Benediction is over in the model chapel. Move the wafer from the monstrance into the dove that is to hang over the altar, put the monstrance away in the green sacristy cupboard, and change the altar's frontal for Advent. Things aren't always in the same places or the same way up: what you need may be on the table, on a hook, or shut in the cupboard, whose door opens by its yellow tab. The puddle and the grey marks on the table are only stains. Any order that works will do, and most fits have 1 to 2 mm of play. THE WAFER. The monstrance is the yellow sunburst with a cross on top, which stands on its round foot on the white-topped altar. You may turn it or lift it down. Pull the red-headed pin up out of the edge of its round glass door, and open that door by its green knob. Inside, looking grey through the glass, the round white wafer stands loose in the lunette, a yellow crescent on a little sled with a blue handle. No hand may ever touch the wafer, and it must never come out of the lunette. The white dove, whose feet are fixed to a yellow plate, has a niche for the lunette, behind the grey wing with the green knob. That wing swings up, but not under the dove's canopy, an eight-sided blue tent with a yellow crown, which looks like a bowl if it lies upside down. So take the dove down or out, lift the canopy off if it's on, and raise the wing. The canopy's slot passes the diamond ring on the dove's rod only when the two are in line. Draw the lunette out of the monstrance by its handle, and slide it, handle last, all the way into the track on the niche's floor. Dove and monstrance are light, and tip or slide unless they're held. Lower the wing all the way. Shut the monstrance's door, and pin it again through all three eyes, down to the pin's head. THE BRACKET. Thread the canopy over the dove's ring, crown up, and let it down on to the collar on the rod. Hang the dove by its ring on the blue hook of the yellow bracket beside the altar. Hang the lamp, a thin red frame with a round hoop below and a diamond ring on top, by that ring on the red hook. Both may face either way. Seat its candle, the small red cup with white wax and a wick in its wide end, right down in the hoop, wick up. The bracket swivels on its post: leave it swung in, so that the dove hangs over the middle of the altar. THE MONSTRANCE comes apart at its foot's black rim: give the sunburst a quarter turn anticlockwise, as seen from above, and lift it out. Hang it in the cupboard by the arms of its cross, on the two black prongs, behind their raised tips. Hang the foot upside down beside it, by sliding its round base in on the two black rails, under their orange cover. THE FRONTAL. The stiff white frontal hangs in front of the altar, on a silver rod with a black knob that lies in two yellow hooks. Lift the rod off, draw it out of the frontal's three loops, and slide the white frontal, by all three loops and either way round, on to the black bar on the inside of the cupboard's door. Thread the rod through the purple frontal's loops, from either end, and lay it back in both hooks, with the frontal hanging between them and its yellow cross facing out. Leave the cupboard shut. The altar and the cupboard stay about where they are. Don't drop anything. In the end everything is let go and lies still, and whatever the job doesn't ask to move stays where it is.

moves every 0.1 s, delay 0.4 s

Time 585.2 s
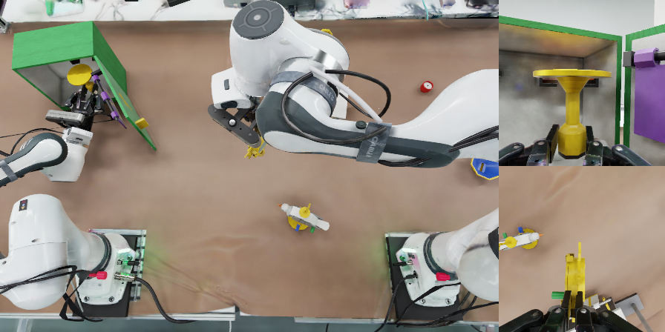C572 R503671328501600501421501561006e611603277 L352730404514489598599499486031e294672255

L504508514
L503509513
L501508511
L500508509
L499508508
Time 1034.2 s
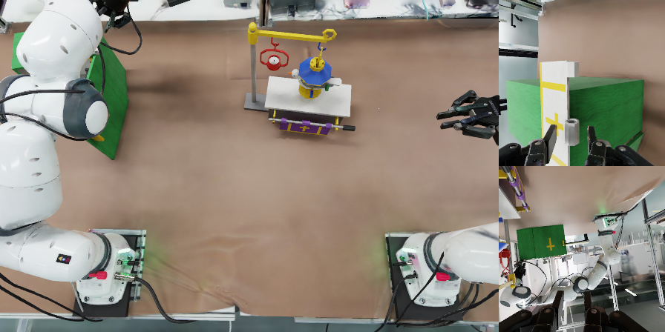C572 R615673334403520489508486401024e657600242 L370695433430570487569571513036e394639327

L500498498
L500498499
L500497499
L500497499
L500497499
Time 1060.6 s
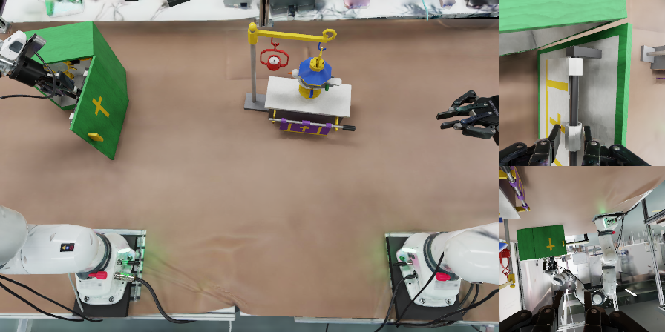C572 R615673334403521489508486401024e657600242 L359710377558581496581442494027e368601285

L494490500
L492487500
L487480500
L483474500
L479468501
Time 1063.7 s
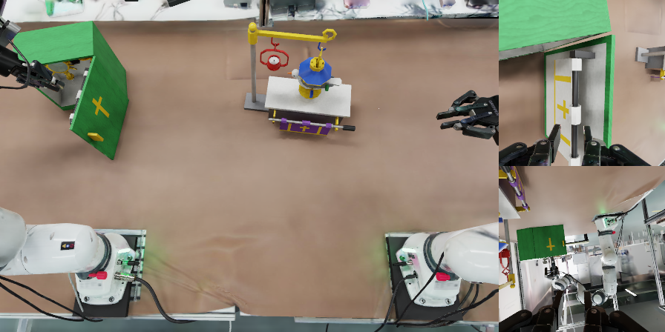C572 R615673334403521489508486401024e657600242 L350697377558581496581442493027e366600283

L520483489495476512500
L522485487495475512500
L525488486495475512500
L527489485496476512500
L530491483497476513500
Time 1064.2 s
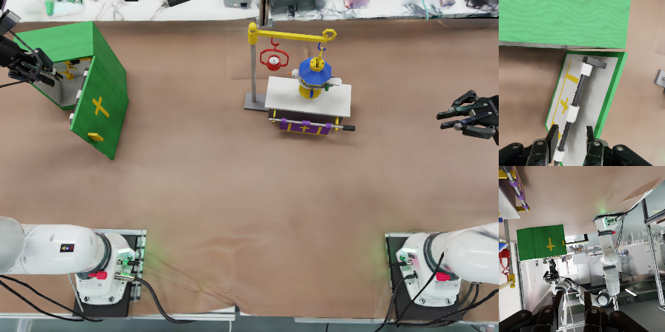C572 R615673334403521489508486401024e657600242 L352690378543590497588459524032e369597274

L532492481497476513500
L534494478499476514500
L536496476500477514500
L536500473502477514500
L537503470503477515500
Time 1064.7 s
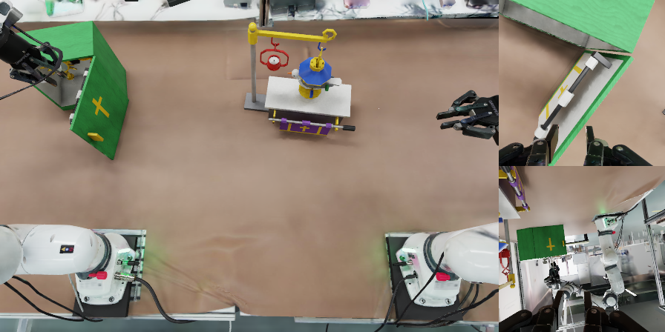C572 R615673334403521489508486401024e657600242 L360684375528596499581477553032e371595262

L534510467504476515500
L531516465504476514500
L523523464504476514500
L514528464504477514500
L503532467505476515500
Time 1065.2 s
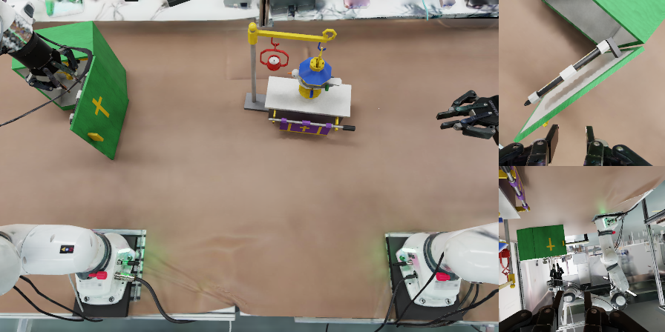C572 R615673334403521489508486401024e657600242 L373682368509600500565494576032e375595250

L496533469506476515500
L490533472507477515500
L487532474508478515500
L486531478508481513500
L486529481508485511500
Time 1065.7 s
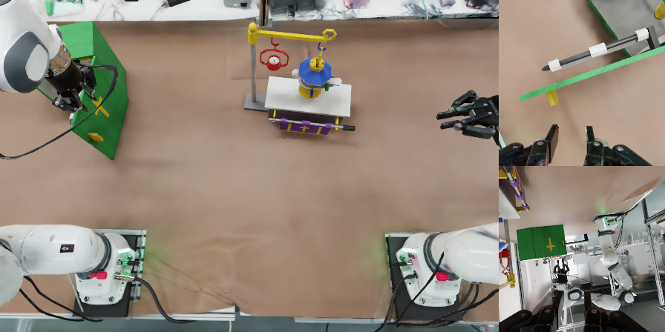C572 R615673334403521489508486401024e657600242 L381688358492600500542503591032e378597240

L489521486506490508500
L489519490505494505500
L490516494505496503500
L490516496505498502500
L493513496504499502500
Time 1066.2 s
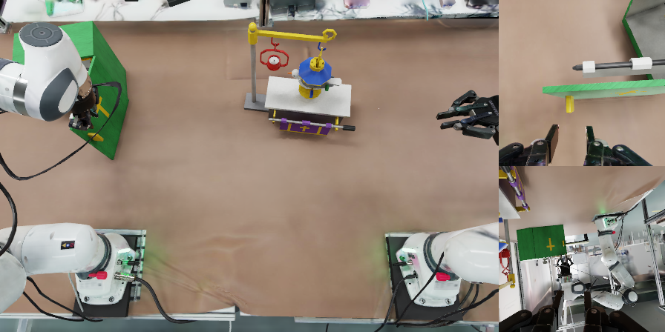C572 R615673334403521489508486401024e657600242 L378700349473596500514504599032e384598235

L494512497504499501500
L495512498503500501500
L495513498503500501500
L494514498503500501500
L495515499503500501500
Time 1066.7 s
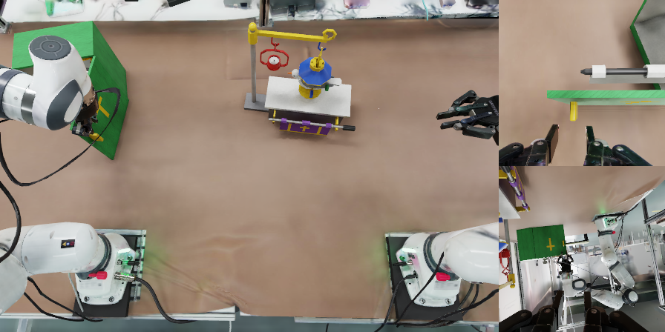C572 R615673334403521489508486401024e657600242 L376705348470595500510503599032e385598235

L496514499
L497511499
L498509500
L498508500
L498508500
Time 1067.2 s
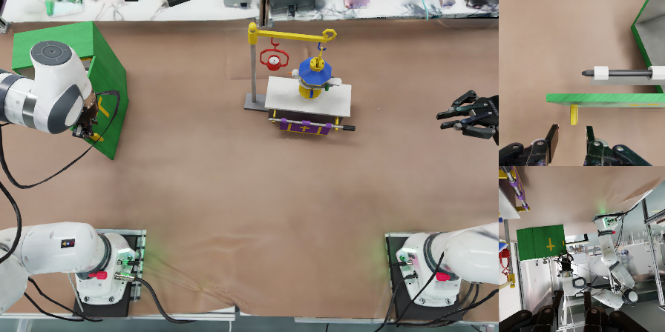C572 R615673334403521489508486401024e657600242 L375708347470595501510502599032e385598235

L499508500
L499508500
L499508500
L499508500
L499508500
L499507499
L499504499
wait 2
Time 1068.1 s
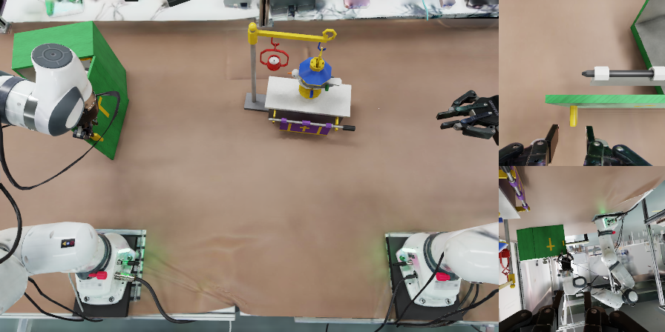C572 R615673334403521489508486401024e657600242 L374709348470595502510501600032e385598235

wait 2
L497508500
L494517500
L492524500
L493527499
L495523500
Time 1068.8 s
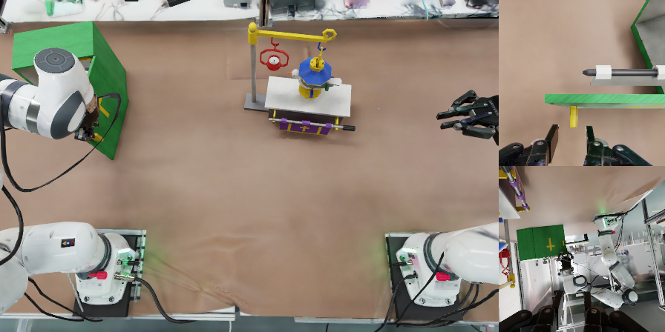C572 R615673334403521489508486401024e657600242 L374710347469595503510500600032e385598235

L496519500
L497515501
L497512501
L498508501
L498508500
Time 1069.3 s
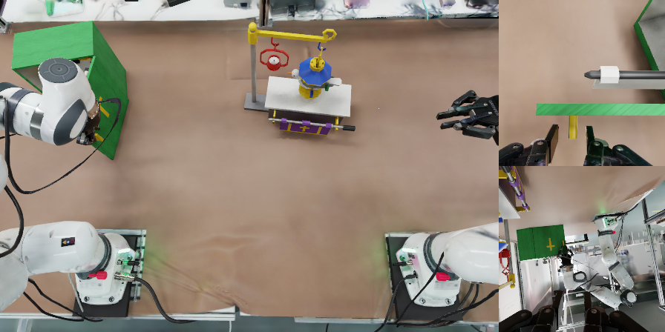C572 R615673334403521489508486401024e657600242 L371718347469595503510500600032e385597239

L498508500
L498510500
L498510500
L498508500
L499506500
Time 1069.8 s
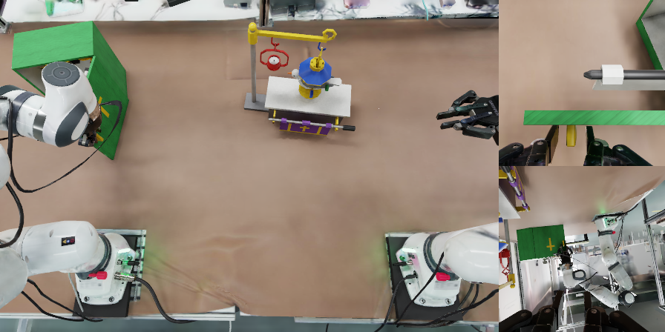C572 R615673334403521489508486401024e657600242 L370721347469595503510500600032e385597242

L500503500
L500502500
hold
hold
L500501500500500500468
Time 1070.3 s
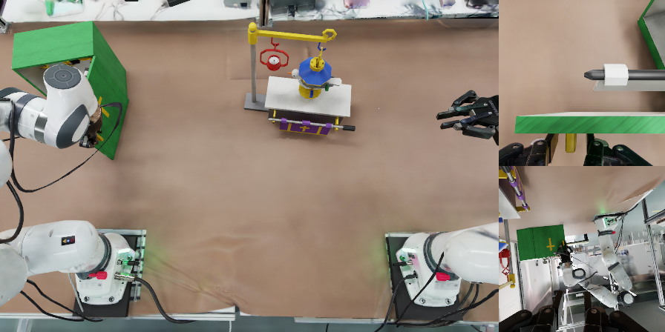C572 R615673334403521489508486401024e657600242 L370724347469595503510500600032e385596244

L500501500500500500468
L500501500500500500469
L500501500500500500485
L500501501500500500489
L500501501500500500489
L500501501500500500489
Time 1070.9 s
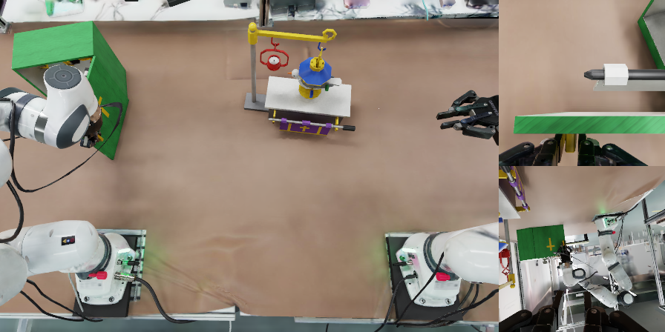C572 R615673334403521489508486401024e657600242 L370724347469595503510500600013e385596244

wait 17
L488501502500506500490
L474500503500513500490
L463500506500519500490
L457500508501522498490
L458500511502522497490
L460500513502522497490
L462500515502522497490
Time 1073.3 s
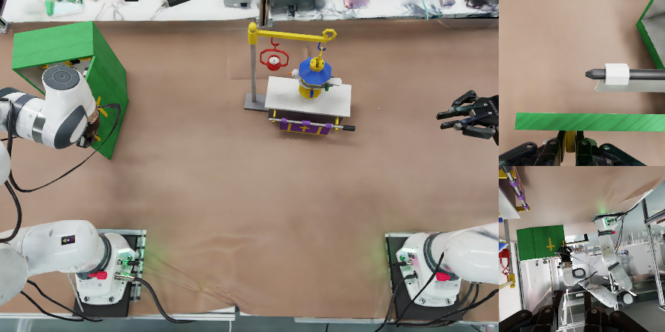C572 R615673334403521489508486401024e657600242 L367724347467595503513501599011e385596245

L462500517501522498490
L462500520501522498490
L463500522500522499490
L463500525499522499490
L463500527499522500490
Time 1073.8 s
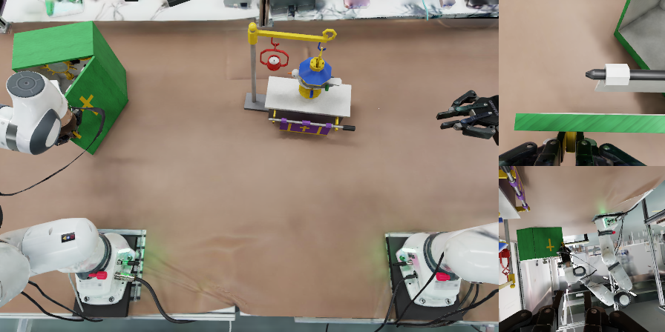C572 R615673334403521489508486401024e657600242 L349724351470595512542501591010e381596245

L464500530498523500490
L466500531498523500490
L468500533498522499490
L470500535498522499490
L474500534498521499490
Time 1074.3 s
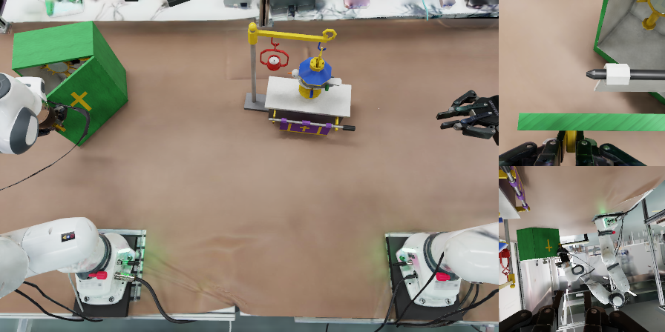C572 R615673334403521489508486401024e657600242 L335724358475594522565500576011e376595252

L477500533498520499490
L481501530498517499490
L484501528498516499490
L488501524498513499490
L491501522498512498490
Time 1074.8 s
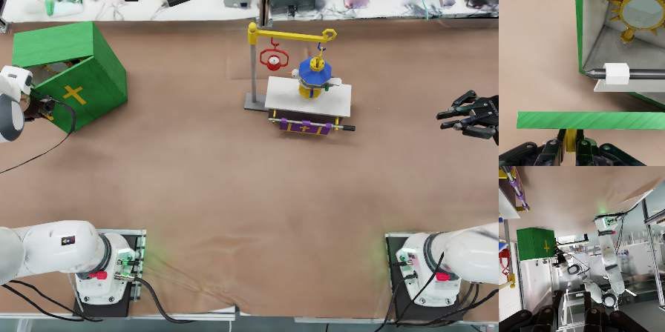C572 R615673334403521489508486401024e657600242 L323724370481594527583500556011e370596264

L493501519498510498490
L495501516498509498490
L496501514498508498490
L497501513498508497490
L497501513497508497490
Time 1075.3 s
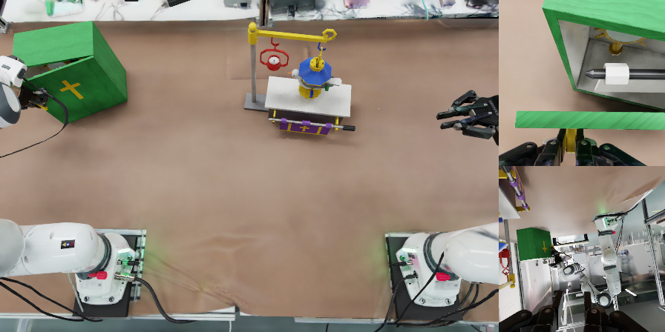C572 R615673334403521489508486401024e657600242 L317724379485594530591502540011e368597273

L498501514497508497490
L498501514497508497490
L498501514497508496490
L499501513498508496490
L499501512498507496490
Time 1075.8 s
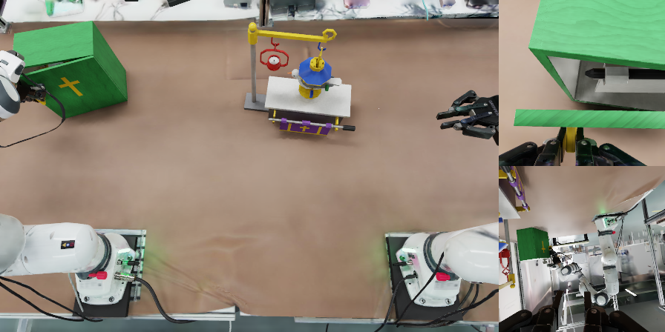C572 R615673334403521489508486401024e657600242 L314724384487594532595503532010e368598278

L500501510498506496490
L500501509498506496490
L500501509498506496490
L500501509498506496490
L501501506498504496490
